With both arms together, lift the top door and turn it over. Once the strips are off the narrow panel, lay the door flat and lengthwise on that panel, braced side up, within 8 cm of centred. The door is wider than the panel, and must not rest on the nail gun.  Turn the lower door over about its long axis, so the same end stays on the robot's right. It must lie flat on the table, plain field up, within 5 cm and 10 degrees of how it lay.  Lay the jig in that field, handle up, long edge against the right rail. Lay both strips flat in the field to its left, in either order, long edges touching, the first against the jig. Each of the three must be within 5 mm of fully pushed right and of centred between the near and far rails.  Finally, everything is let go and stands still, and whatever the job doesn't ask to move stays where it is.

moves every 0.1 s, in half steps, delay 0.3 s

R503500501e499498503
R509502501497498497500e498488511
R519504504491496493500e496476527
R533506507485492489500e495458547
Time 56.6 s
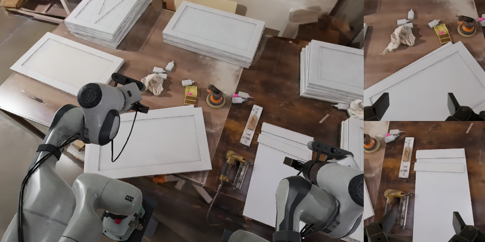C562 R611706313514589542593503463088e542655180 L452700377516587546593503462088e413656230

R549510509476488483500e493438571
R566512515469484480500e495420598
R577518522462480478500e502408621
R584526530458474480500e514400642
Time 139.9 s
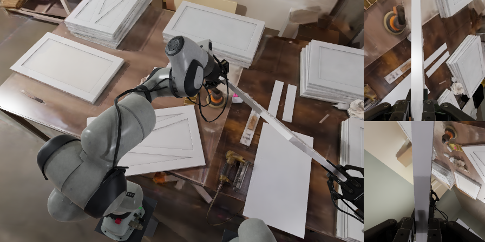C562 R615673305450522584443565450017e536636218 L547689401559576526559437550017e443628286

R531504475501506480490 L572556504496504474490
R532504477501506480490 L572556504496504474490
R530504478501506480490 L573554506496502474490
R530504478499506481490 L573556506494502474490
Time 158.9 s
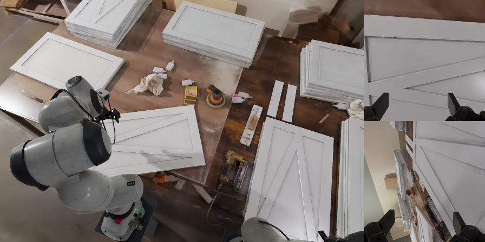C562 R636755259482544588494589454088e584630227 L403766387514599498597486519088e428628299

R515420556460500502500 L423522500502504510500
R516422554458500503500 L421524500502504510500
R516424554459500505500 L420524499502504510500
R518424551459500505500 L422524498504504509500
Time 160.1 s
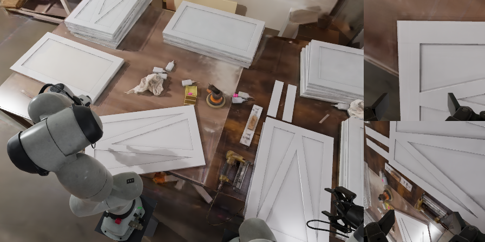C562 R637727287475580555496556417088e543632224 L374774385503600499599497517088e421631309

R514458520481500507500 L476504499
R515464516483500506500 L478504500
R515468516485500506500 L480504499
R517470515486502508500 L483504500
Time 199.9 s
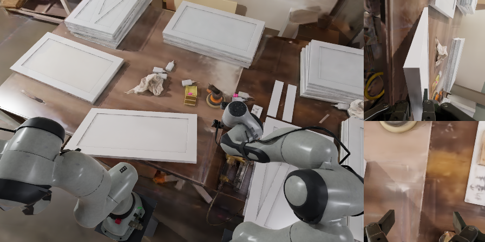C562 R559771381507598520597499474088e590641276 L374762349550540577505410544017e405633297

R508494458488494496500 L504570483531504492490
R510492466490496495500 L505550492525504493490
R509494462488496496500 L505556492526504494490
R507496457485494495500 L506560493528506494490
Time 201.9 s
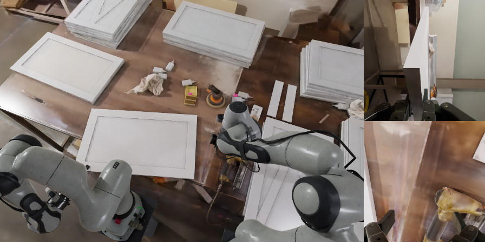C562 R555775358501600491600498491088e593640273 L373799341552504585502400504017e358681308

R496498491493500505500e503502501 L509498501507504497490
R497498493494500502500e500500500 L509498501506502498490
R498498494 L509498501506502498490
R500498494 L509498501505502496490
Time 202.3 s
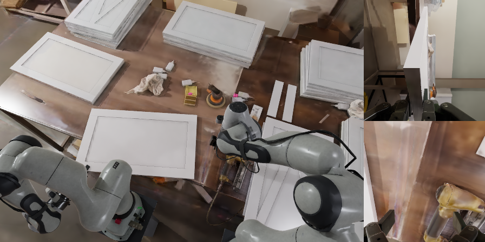C562 R554776356500599488600499492088e594640273 L373799341552503585501400503017e358682308

R499498496 L509498501505502496490
R500496500 L509498501
R501496502 L509498501
R500496504 L509498501
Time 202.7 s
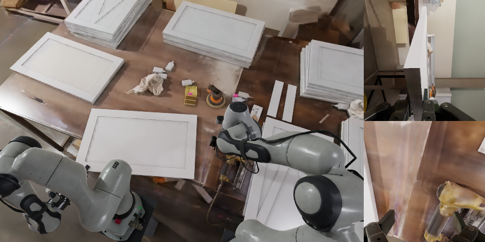C562 R554776355499599487600500492088e594640273 L373799341552502585501400502017e357683307

L509498501
L509498501
L509498501
L509498501
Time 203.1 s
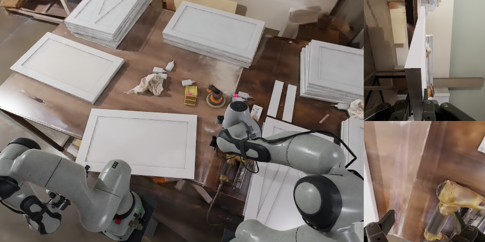C562 R554775355499599486600500492088e594640273 L373799341552500585500400500017e357684306

L509498501
L509498501
L509498501
L509498501
L507498502
L506498500
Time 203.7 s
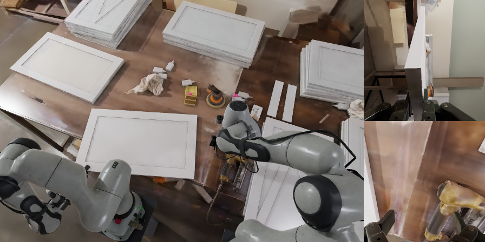C562 R554775355499599486600500492088e593640273 L373799341552500585500400500017e357684306

L504498500
hold
hold
hold
hold
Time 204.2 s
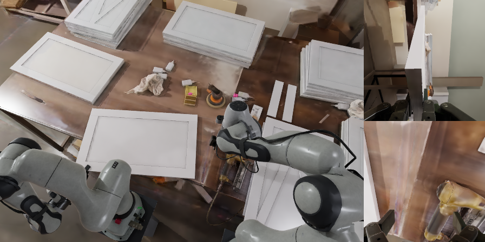C562 R554775355499599486600500492088e593640273 L374799341553499585500400500017e357684306

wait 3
R471510503
R444518504
R439520504
R426524507
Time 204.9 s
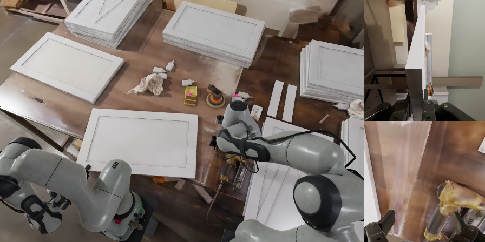C562 R554775355499599486600500492088e593641274 L375799341553499585499400500017e357684306

R421528511
R416532515
R440528517
R438530517 L497498499
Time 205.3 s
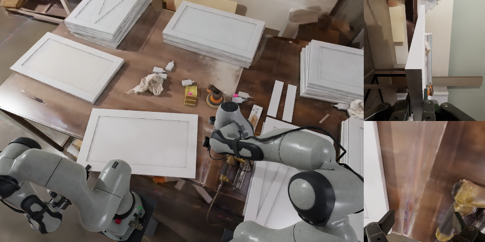C562 R544777354499599484600499493088e591642277 L375799341553499585499400500017e357684306

R434532519 L496500500
R422534519 L496500500
R438528517 L496500500
R434534519 L496500500
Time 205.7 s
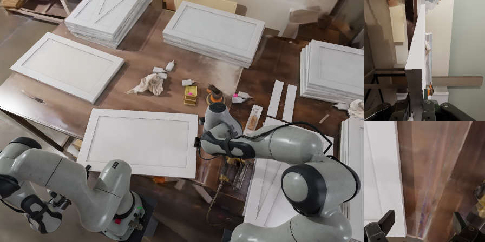C562 R533780355499599484600499493088e589645283 L375799341553500584499400500017e357684307

R437536520 L496500500
R435540521 L496500500
R444534517
R459540516
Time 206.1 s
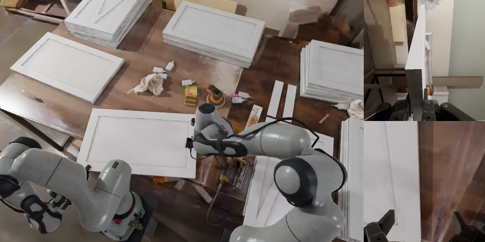C562 R523784356499599484600499493088e586649289 L375798341553500585499400500017e357684307

R476542516
R487544516
R490540512
R490534512505500502500
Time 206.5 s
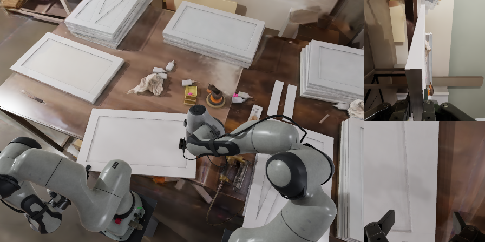C562 R515789356500599483600499493088e583654295 L375798341553500585499400500017e357684307

R489528511507500502500
R492520512507500502500
R494520511506500500500
R494522511506500500500
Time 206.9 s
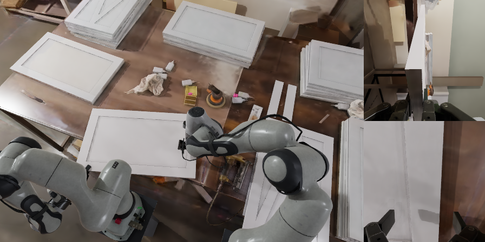C562 R514794357499599483600499493088e582657298 L375798341553500585499400500017e357684307

R494524511506500500500
R493520509506502500500
R493514509
R495510508
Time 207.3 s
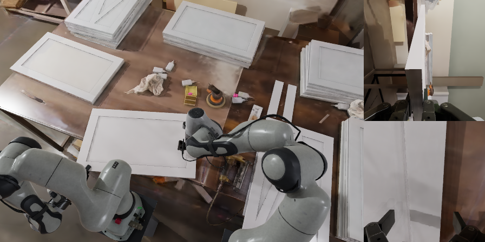C562 R514796357499599483600500493088e582658299 L375798341553500585499400500017e357684307

R495506510506500500500
R495506510506500500500
R495506508506500500500
R496506506
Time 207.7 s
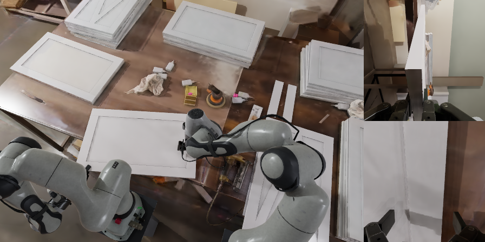C562 R513797357499599483600500493088e582659300 L375798341553500585500400500017e357684307

R496504501
hold
hold
hold
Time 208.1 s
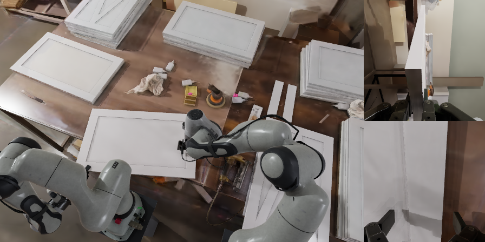C562 R513798358500599486600499493088e582660300 L375798341553500585500400500017e357683306

hold
hold
hold
hold
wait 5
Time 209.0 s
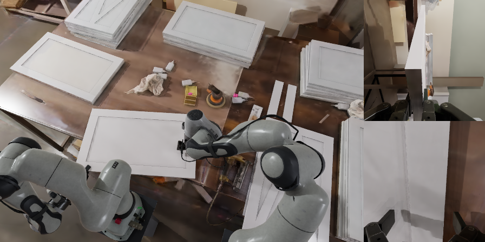C562 R513798358499599486600500493088e582660301 L375798341553500585500400500017e357683306

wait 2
R505500496500500500460
R511498496500498500460
R510498498500498500460
R508498499500498500460
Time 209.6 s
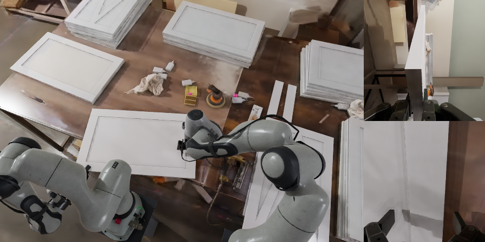C562 R513798358499599486600500493087e583660300 L375798341553500585500400500017e357683306

R507500497500498500460
R505502496500498500460
R505502496500498500460
R505502496500498500460
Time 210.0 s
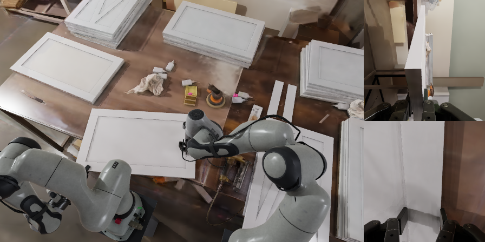C562 R514798358499599486600500492052e583660300 L374798341553500585500400500017e357683306

R510502503500496500490 L508500493
R512502508500492500490 L514500486
R519502521500488500490 L525500471500496500490
R524502529500484500490 L534500461
R526502529500482500490 L535500458
R526502533500482500490 L538500455500496500490
R524502534499482498490 L538498455
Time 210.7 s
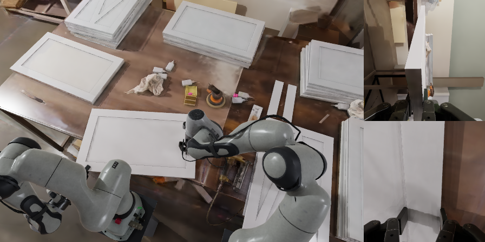C562 R514798358499599486600500493052e584660300 L375798341552500585500400500017e357683306

R522502534497484499490 L537498458
R500500500500500500490 L500500500500500500490
L500500500
hold
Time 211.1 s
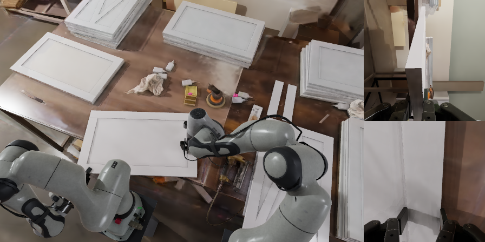C562 R515798360499599487600501497052e584660300 L377799338549500587499400500017e356683303

hold
R500498500500500500490 L501500497500500500490
R501496504 L502500495
R503496507500496500490 L505500492
R504496509 L508500488
R505496513500494500490 L512500482500498500490
R508496516500492500490 L515500479
R510496522500490500490 L518500474
R512496525500488500490 L523500470500496500490
R513496529500488500490 L526500467
R514496531500486500490 L529500463
R513496534500486500490 L529500463500496500490
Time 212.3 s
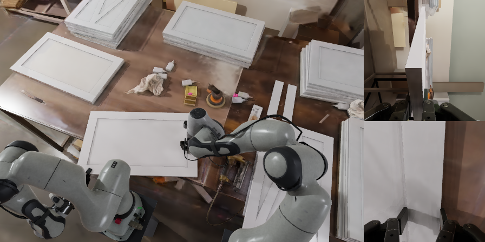C562 R516798360499599487600501498052e584660300 L377799337548500588499400500017e356683303

R514496535500486500490 L531500463
R514496535500486500490 L531500463
R514496535500486500490 L531500464
R514496535499486498490 L531500464
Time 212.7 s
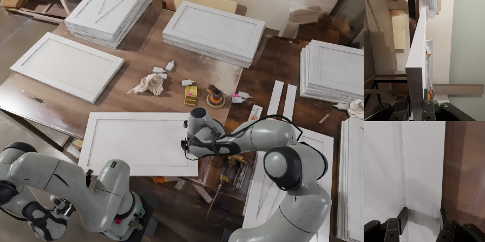C562 R516797361499599487600501500052e585660300 L378799335545500589499400501017e356683301

R514496535499486498490 L531500464501502502490
R513496534499486498490 L528500468
R512496530499488498490 L527500470
R511496528499490498490 L523500472
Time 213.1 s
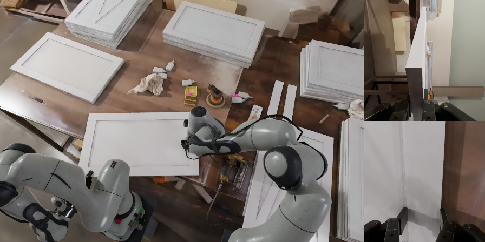C562 R517797363499599487600501502052e585661301 L379799333544500590499400501017e356683300

R510496526499490498490 L522500474
R509496524499490498490 L522500474
R509496522499490498490 L520500475
R506496517500492500490 L515500479
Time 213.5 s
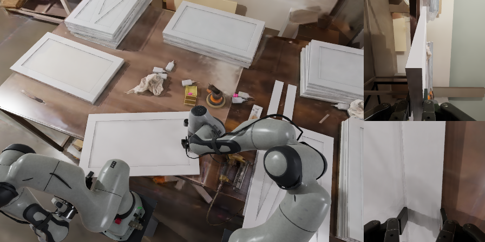C562 R517797364499599487600501503052e585662301 L380799333543500590499400501017e356683300

R504496509 L509500486
R501496504 L504500494
hold
hold
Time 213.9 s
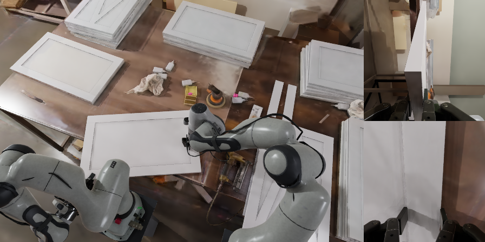C562 R518797366500599486600501507052e585663302 L383799330545501589500400501017e356683299

hold
hold
hold
hold
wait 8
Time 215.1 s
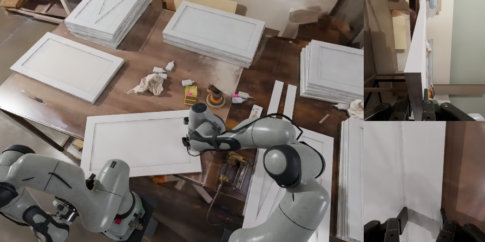C562 R518797367500599486600501508052e585664302 L383799329545501589500400501017e355684299

hold
R500498500502502499537
R500498500502502499537
R500498500502502499537
R500500496500502500528
R496508491498502501516
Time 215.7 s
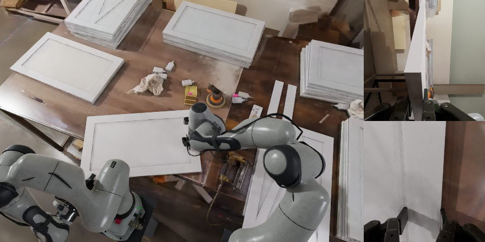C562 R518797367500599486600501508056e585663302 L383799329545500589500400500017e355684299

R495514487496502501505
R493514488
R493512494
R493510498
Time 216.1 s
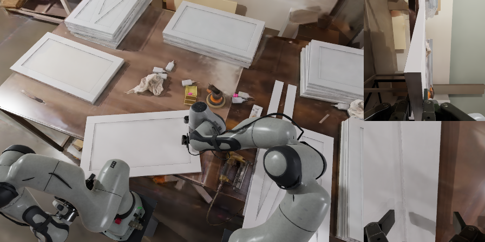C562 R519795368501599488600500509088e585662301 L383799329545500589500400500017e355684299

R492508501
R492506501
R492506501
R492504501
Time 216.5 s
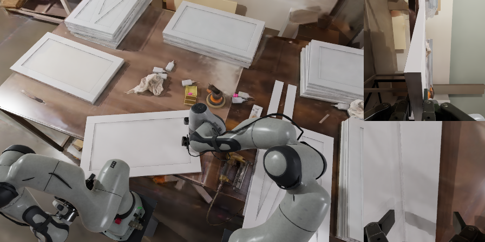C562 R519796366501599487600500509088e585662301 L383799329545500589500400500017e355684299

R493504503
R493502503
R495468504
R496434506
R514402509504502499500
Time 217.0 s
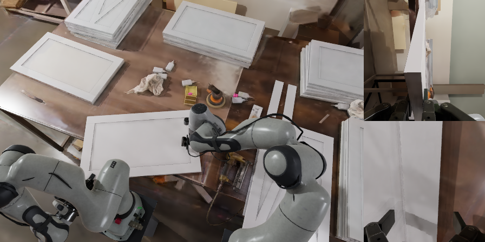C562 R519797366501599487600500508088e585662301 L383799329545500589500400500017e355684299

R543380511509502495500
R582400518513504491500
R608432518518506486500
R620464512520508486500
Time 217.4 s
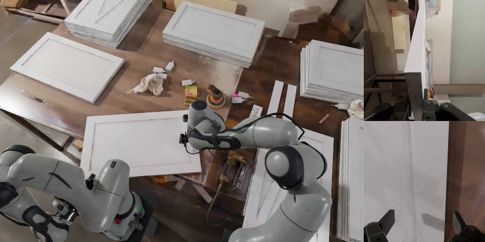C562 R516791368497599487600504505088e586661300 L383799329545500589500400500017e355684299

R591482502515504490500
R591490503517504489500
R595490513521506488500
R607490523524508484500
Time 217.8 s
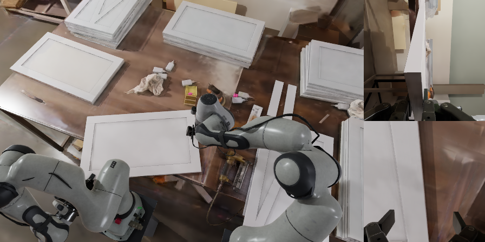C562 R526781374498600495600502498088e589654293 L383799329545500589500400500017e355684299

R591488514521506483500
R595486513521508483500
R596482516524508484500
R607482521526510484500
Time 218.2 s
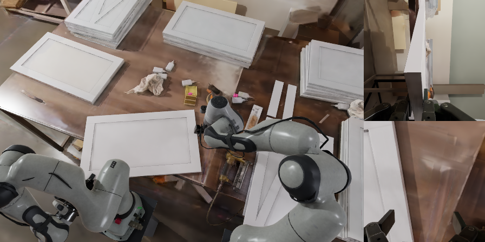C562 R537782378498600503600502493088e591652290 L383799329545500589500400500017e355684299

R590482512520508484500
R592482512520508484500
R594482515522508485500
R604482520524510484500
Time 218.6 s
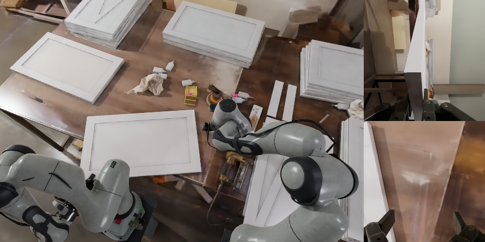C562 R548782383501599512599500487088e592650288 L383799329545500589500400500017e355684299

R586482507518508486500
R587482509518508486500
R589480513520510486500
R599478518525512486500
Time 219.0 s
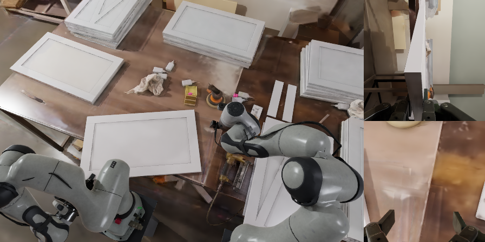C562 R559782388505598521598499481088e593649286 L383799329545500589500400500017e355684299

R581478510518508486500
R580478512518508486500
R581476516518510486500
R591474525522512485500
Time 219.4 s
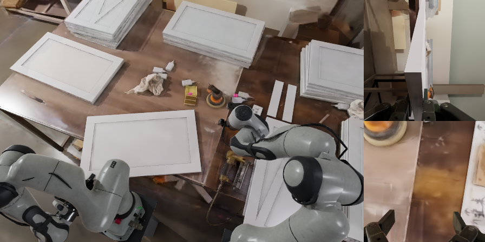C562 R571783392509595530597499474088e595649285 L383799329545500589500400500017e355684299

R574474521518508486500
R576476524519508488500
R577476528519508488500
R588478533523510487500
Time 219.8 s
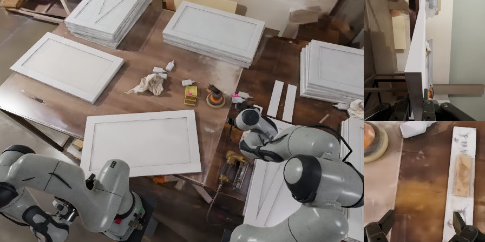C562 R582783395513592537594499467088e596649285 L383799329545500589499400500017e355684299

R570482525517508489500
R563504525516506492500
R558522527515506494500
R554536529515504494500
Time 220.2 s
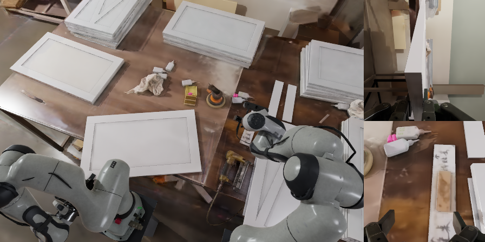C562 R594781399519587544592499461088e596650286 L383799329545500589499400501017e355684299

R539548524509502496500
R522550519506498498500
R510544515
R505534513503496497500
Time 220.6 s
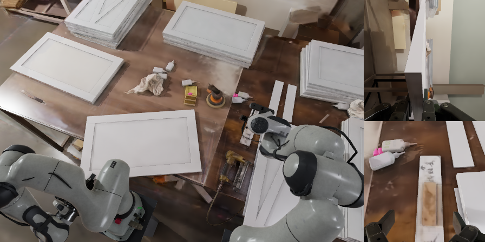C562 R603783402524583549590500456088e597653288 L383799329545500589499400501017e355684299

R506524510505496496500
R508518510504498494500
R511510506502498495500
R511510506502498495500
